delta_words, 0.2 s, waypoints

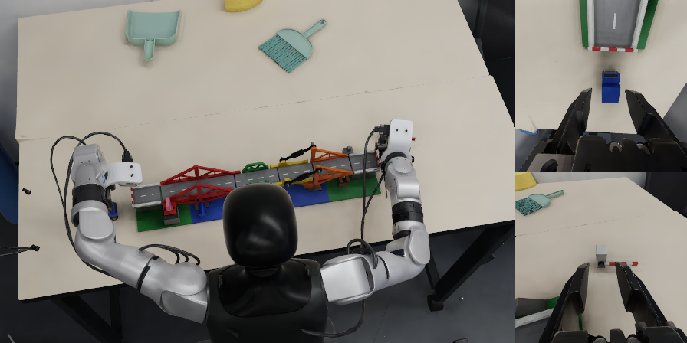R 309 1269 795, 6 48 87, 100 1 -7, 33. L -325 1258 631, 2 100 1, 18 1 -98, 46. Camera 1332, 0 87 49, 100 0 0

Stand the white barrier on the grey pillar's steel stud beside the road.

R up 2 tipaway 0 open 1 L left 5 down 3 near 4 tipnear 1 ccw 1 open 1
